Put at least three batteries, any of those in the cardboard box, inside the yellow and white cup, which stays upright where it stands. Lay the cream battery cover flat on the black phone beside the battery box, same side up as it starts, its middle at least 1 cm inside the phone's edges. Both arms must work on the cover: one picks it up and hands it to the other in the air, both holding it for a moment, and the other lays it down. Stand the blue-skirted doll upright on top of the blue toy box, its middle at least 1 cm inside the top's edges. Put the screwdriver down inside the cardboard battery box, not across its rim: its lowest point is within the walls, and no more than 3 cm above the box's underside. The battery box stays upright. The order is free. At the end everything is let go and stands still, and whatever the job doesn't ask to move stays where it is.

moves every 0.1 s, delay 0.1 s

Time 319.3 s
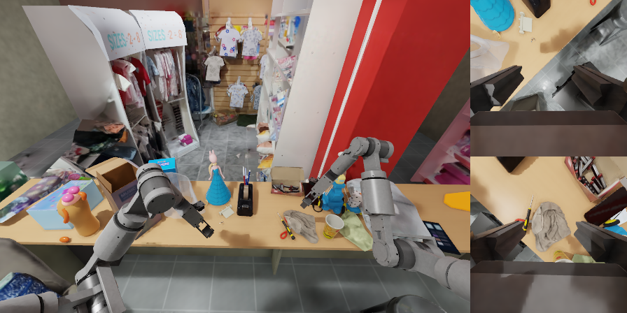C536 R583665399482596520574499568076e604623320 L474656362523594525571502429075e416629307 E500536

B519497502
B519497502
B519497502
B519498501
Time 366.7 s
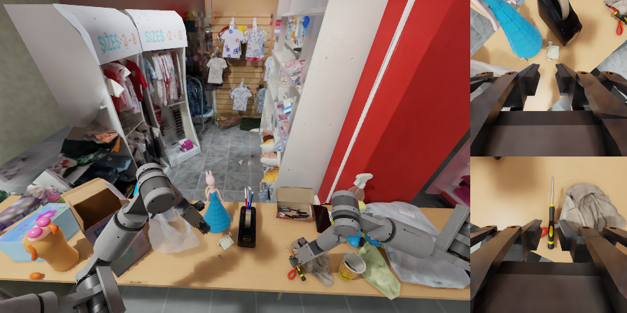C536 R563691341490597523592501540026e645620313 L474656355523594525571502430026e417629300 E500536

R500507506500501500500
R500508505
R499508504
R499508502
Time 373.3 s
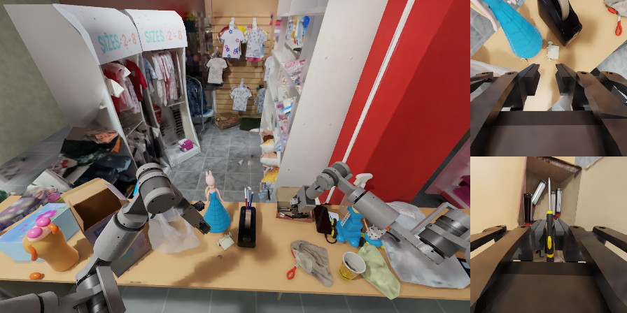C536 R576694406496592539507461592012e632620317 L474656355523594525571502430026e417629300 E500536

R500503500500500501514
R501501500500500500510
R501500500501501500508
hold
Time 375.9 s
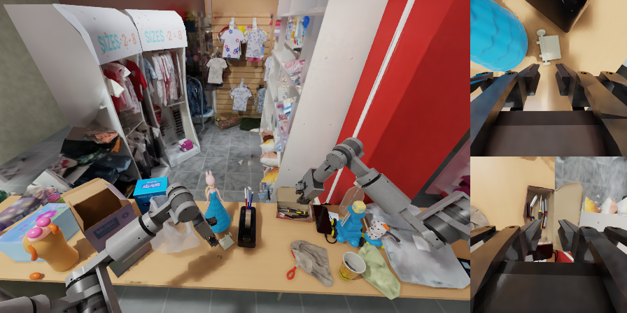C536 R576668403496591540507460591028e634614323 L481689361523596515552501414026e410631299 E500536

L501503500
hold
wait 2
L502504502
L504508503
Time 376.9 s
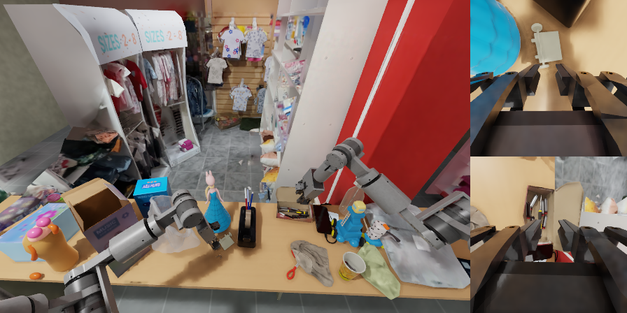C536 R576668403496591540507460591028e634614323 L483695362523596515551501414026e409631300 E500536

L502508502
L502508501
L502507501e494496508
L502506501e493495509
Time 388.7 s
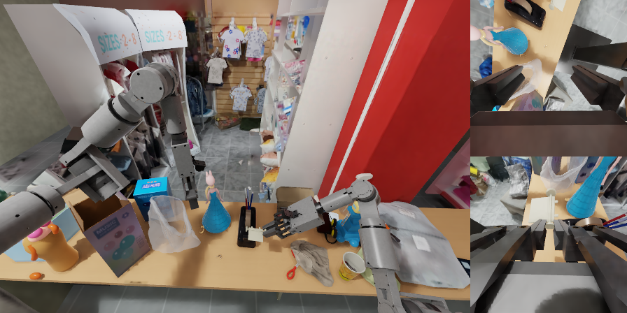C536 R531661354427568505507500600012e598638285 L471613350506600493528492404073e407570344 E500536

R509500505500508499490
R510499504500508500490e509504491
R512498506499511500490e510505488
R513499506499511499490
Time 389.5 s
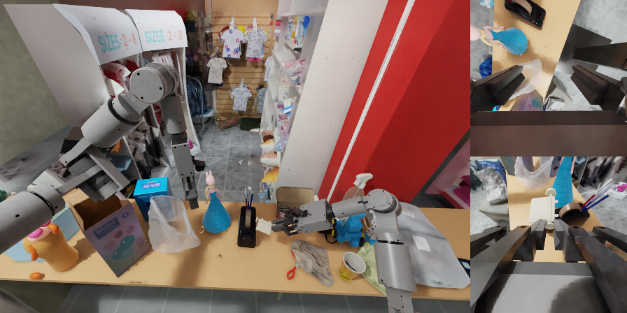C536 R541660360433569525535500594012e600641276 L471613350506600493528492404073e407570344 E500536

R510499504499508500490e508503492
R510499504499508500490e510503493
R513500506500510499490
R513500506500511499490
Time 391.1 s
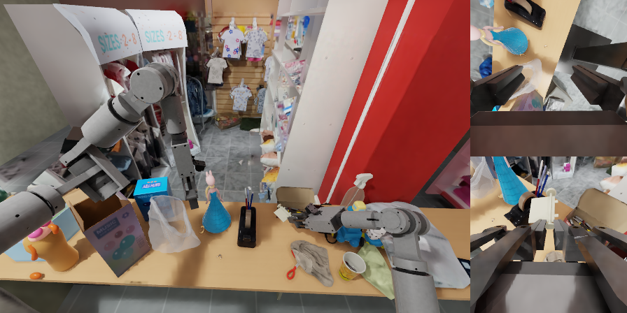C536 R560660369459572556580500559012e603643262 L471613350506600493528492404073e407570344 E500536

R510502504500508499490e511501498
R511503505500507498490
R512504506500510499490
R512504506500511500490
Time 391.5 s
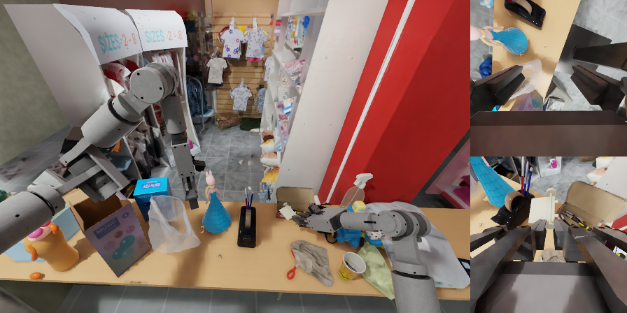C536 R565661371469573560588499547012e604644261 L471613350506600493528492404073e407570344 E500536

R510503504500509500490e506501500
R510503504500508499490e510501503
R513505506499509498490
R513505506499510499490
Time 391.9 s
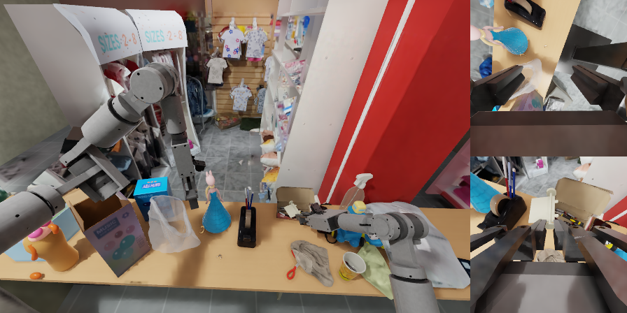C536 R570663373478574564594498534012e604644259 L471613350506600493528492404073e407570344 E500536

R510504505500509499490e502500501
R510504505500509499490e506501502
R512505505500509499490
R511506505500509499490
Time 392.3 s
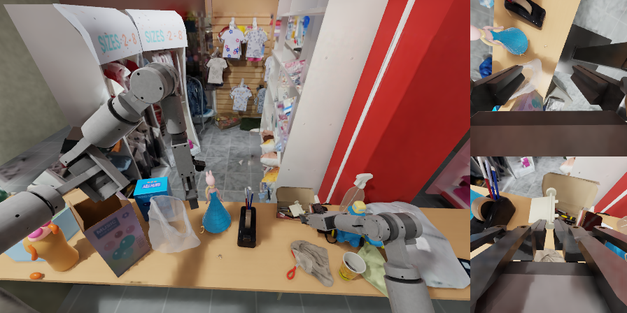C536 R575665375488574566598497520012e603644259 L471613350506600493528492404073e407570344 E500536

R510506505500509499490
R510505505500509500490e504500506
R511506505499509500490e508501509
R512507505499509499490
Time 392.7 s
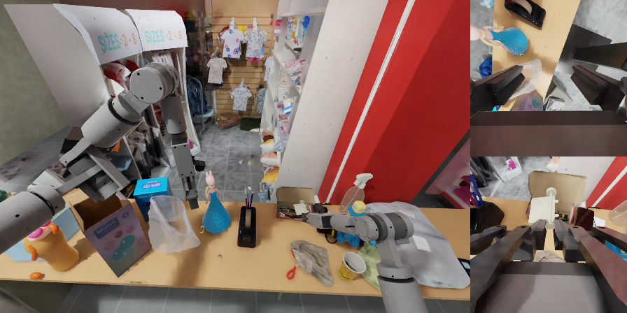C536 R579667378498574567600497506012e601644260 L471613350506600493528492404073e407570344 E500536

R512506505500509499490
R511506505500509499490
R511507505500509499490e503500509
R510507505500509499490e507500512
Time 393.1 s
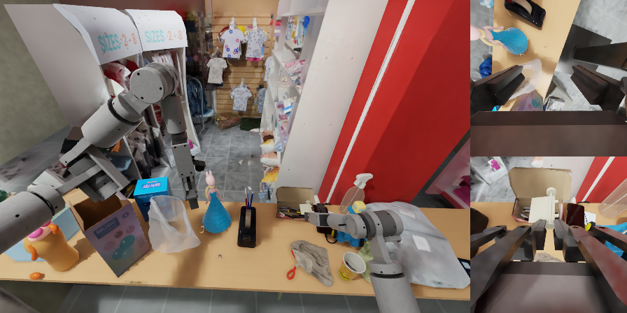C536 R585670380508575566600496492012e599643262 L471613350506600493528492404073e407570344 E500536

R511507505499509499490
R506503503499505499490
R506504503500505499490
R510506505500508500490e504500510
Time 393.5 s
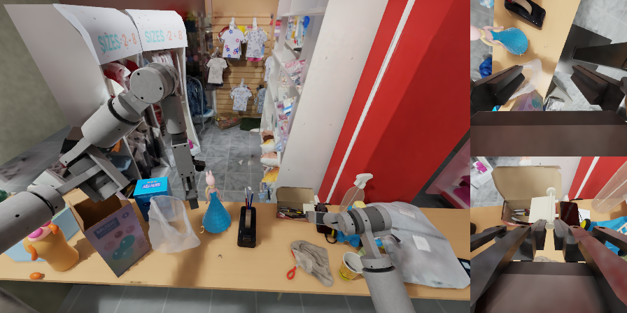C536 R589673381516575564598494481012e600643265 L471613350506600493528492404073e407570344 E500536

R511507505500509500490e505499513
R512506505500509498490
R506504503500505499490
R505503503500505500490
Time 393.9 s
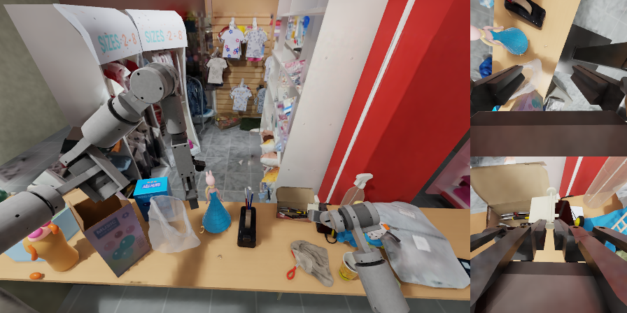C536 R593676383525575561595494469012e599643269 L471613350506600493528492404073e407570344 E500536

R508505503499507500490e503499512
R508505503499506499490e506499514
R508503504500506499490
R506504503500505500490
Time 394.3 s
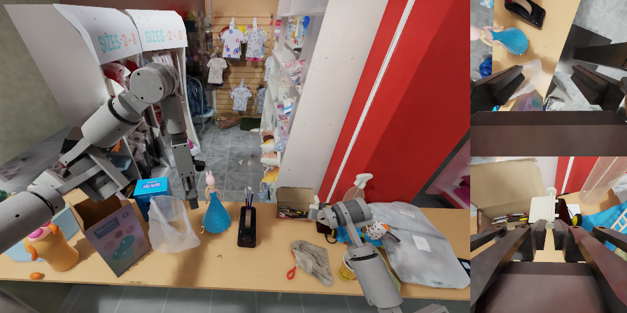C536 R596678385530575558592493461012e599642272 L471613350506600493528492404073e407570344 E500536

R505503503500505500490
R504502502500504500490
R503502502500503499490e506499508
R505503501500503499490e508499509
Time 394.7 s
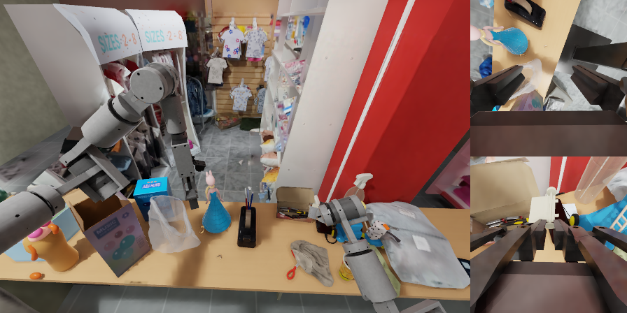C536 R598679386535575556589493455012e598642274 L471613350506600493528492404073e407570344 E500536

R506502502500503500490
R504502502500503500490
R503502502500503500490
R503502501500503500490
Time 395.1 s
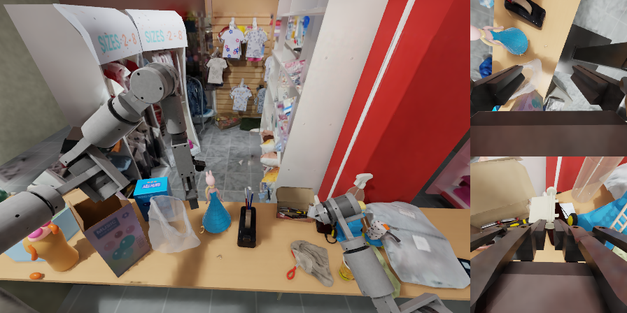C536 R599680386537575555587492451012e599641277 L471613350506600493528492404073e407570344 E500536

R503502501
R503502501500502500490e505499507
R503501501500503500490e505499509
R503501501500503499490
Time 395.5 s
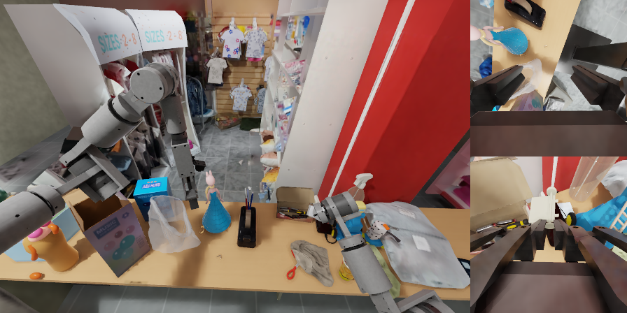C536 R601681387539575553585492448012e599641279 L471613350506600493528492404073e407570344 E500536

R503502501
R503502501499502500490
R503502501499503500490
R503501502500503500490
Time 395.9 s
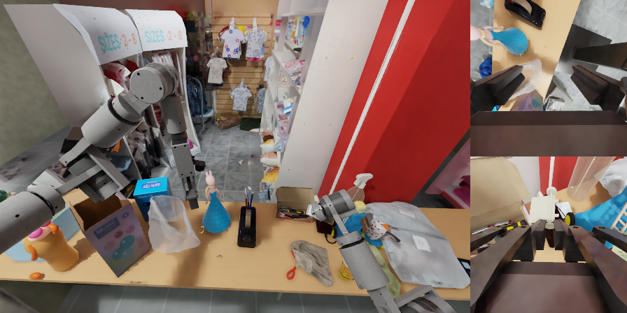C536 R602682387542575551583491445012e599641280 L471613350506600493528492404073e407570344 E500536

R502501502
hold
hold
hold
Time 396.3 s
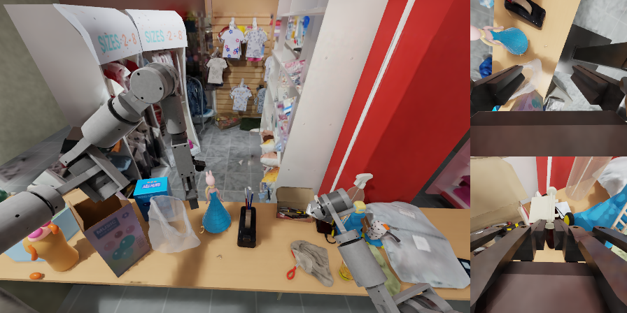C536 R603682388543575550582491444012e599640281 L471613350506600493528492404073e407570344 E500536

hold
R504504501
R509507503500501501490
R509508504
R509508504500500502490
R510509504
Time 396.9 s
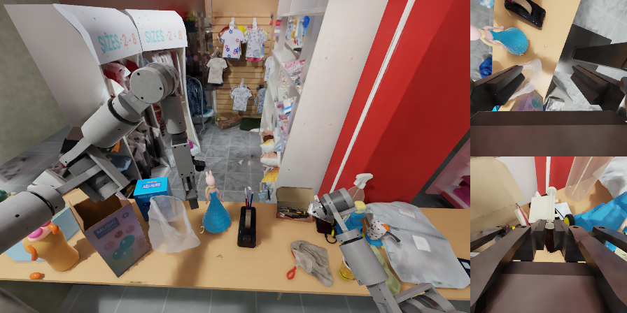C536 R605684390542576550582493443012e601640282 L471613350506600493528492404073e407570344 E500536

R510509503499500501490
R506511502
R504512502
R503511501
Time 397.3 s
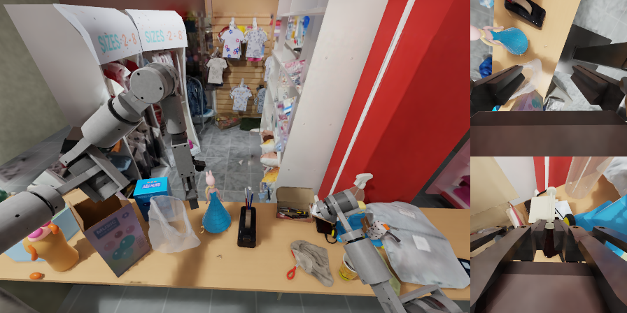C536 R608688391541577550582493443012e603641282 L471613350506600493528492404073e407570344 E500536

R502512500
R500514500
R500511500
R500507500
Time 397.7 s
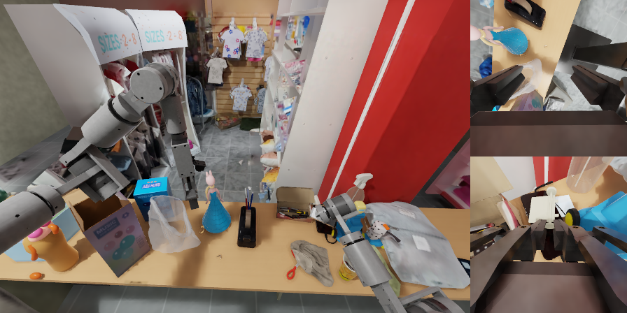C536 R609694391541577550582493443012e604641281 L471613350506600493528492404073e407570344 E500536

R500507500
R500505499500500501514
R500501500500500501513
R500500500500500500512
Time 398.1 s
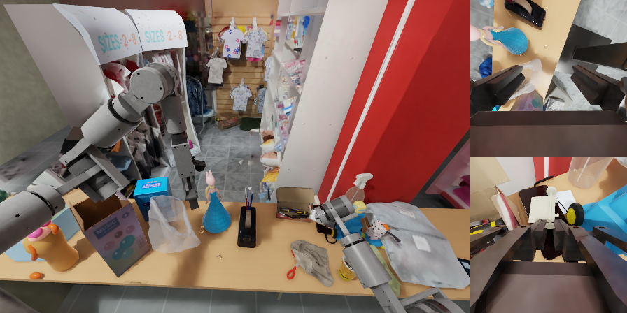C536 R609696391540577550582494443016e604641280 L471613350506600493528492404073e407570344 E500536

hold
hold
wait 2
R497492496
R494484493
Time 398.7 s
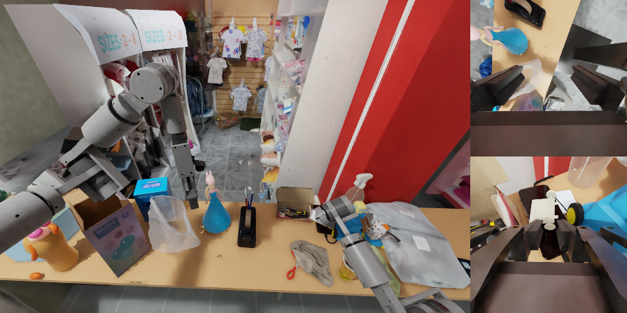C536 R609695391540577550582494443023e604641280 L471613350506600493528492404073e407570344 E500536

R490474492
R486465492
R484463491
R483461492
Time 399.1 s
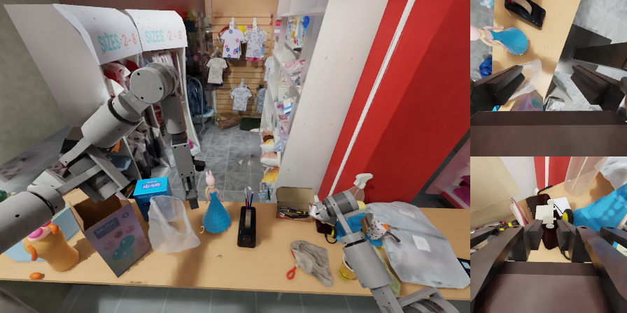C536 R604684387540577549582494443023e601641281 L471613350506600493528492404073e407570344 E500536

R484460492
R483459492
R490478495
R497494499e502499504
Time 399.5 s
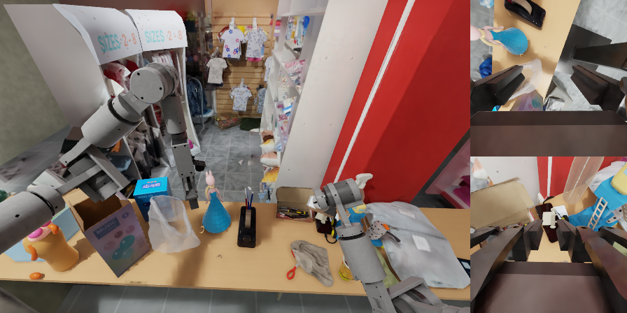C536 R598668384540577550582494443023e595639285 L471613350506600493528491404073e407570344 E500536

Re505500503
hold
hold
hold
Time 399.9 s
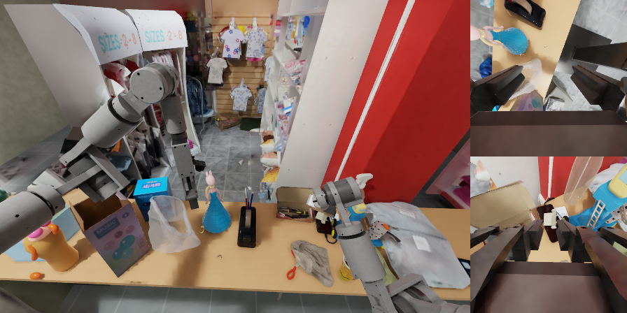C536 R597667384540577550582494443023e595638286 L471613350506600493528491404073e407571344 E500536

L502502501e498501500
L505508503498500496500e491505500
L509514506495499491500e480511500
L511520511493498487500e471515499
L512524518493498484500e464518497
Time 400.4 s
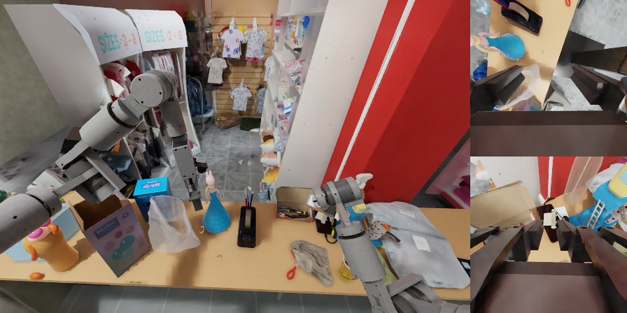C536 R597667384540577550582494443023e595638286 L475617352515598488527485405073e402573343 E500536

L511525525495496482500e460520495
L508525533497493481500e456520492
L502525542499492481500e454519489
L493524548502491482500e453517486
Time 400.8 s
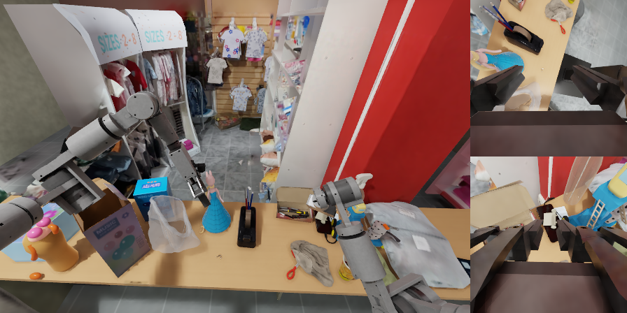C536 R597667384540577550582494443023e595638286 L479627364543589485526472408073e384581341 E500536

L484523553504489484500e453515484
L477521554506489487500e458512483
L472518551507489489500e462509483
L472515544507490492500e469507485
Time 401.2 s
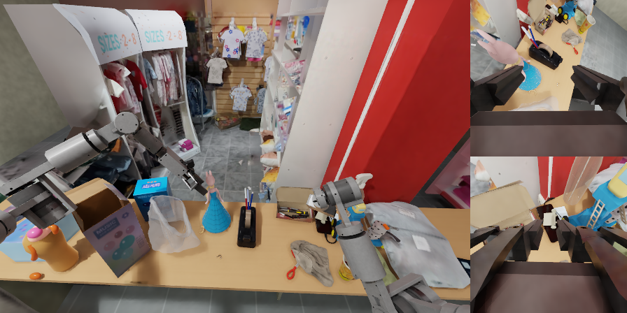C536 R597667384540577550582494443023e595638286 L472636386563577499532473409073e366587334 E500536

L475511533506492495500e478504489
L484506519504496497500e487502493
L494503507e496500498
hold
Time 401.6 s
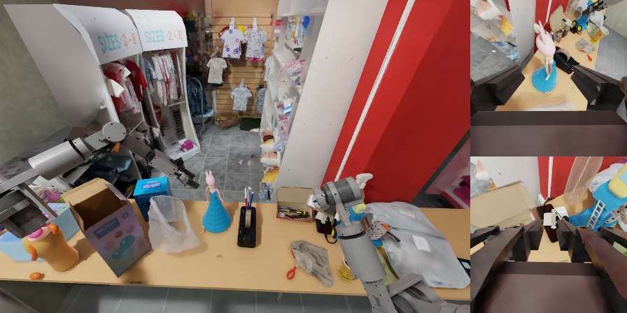C536 R597667384540577550582494443023e595638286 L462640398568573511539477411073e357589330 E500536

hold
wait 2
L505503500500499501500
L510507501
L512508501
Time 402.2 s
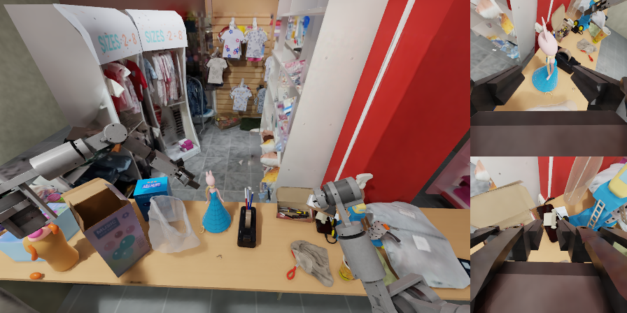C536 R597667384540577550582494443023e595638286 L463642398567573511540477412073e358589330 E500536

L512508501500499500500
L512507501
L512507501
L509506501499499500500
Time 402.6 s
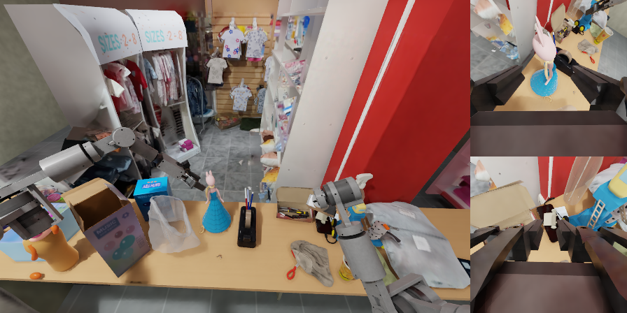C536 R597667384540577550582494443023e595638286 L469644399567573512541477412073e361591331 E500536

L508507501
L509509502
L510510502
L507507501
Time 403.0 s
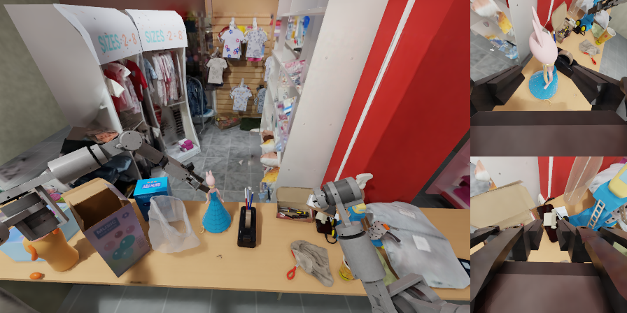C536 R597667384540577550582494443023e595638286 L472648400567573512542476412073e365592331 E500536

L507507500
L509509501
L510510501
L507507501
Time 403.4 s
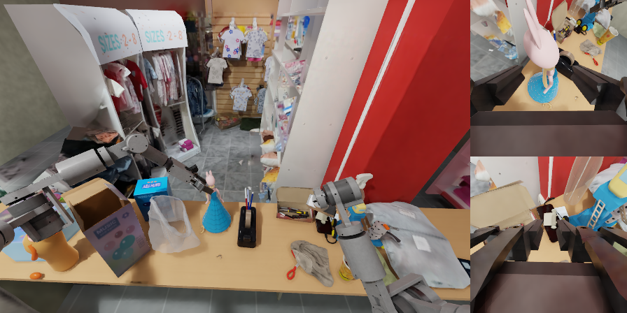C536 R597667384540577550582494443023e595638286 L476651400567573512542476412073e368593332 E500536

L503503500500500500460
L501500500500500500460
L500500501500500500460
L500500500500500500460
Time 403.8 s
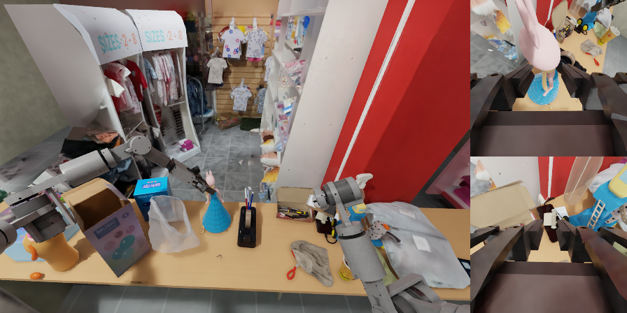C536 R597667384540577550582494443023e595638286 L477653400567573512542476412036e369594332 E500536

L500500500500500500474
L500500500500500500479
L500500500500500500479
L500500500500500500479
L500491500
L500483500
